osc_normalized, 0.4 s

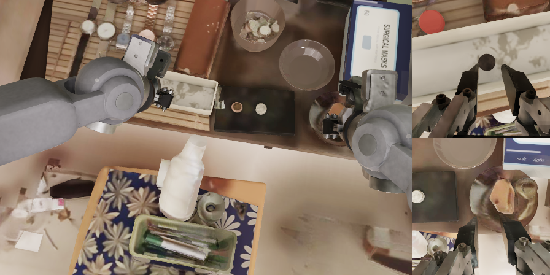R 572 -251 116, 41 4 -91, 12 -99 1, 26. L 616 82 45, 40 -12 -91, -29 -96 0, 25. Camera 251 -54 950, 30 4 -95, 13 -99 0

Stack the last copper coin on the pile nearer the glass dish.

[0.000, 0.000, 0.000, 0.000, 0.000, 0.000, 0.41, 0.028, -0.011, -0.099, 0.003, 0.003, -0.002, 0.41]
